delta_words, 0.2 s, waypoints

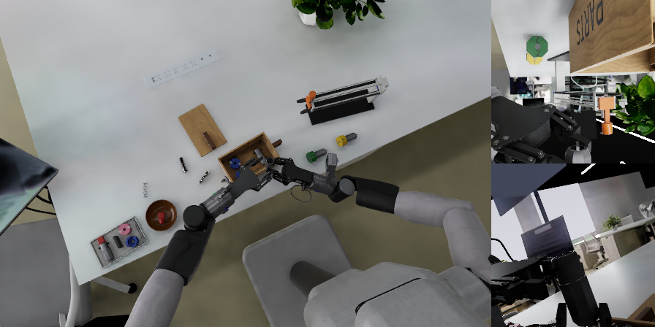R 82 961 205, -93 -28 25, 14 37 92, 28. L 58 923 195, 76 17 63, -64 0 77, 44. Camera 1120, 0 98 22, 100 0 0

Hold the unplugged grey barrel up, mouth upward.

R right 0 tipaway 0 close 16 L right 5 down 2 away 5 tipnear 1 open 1
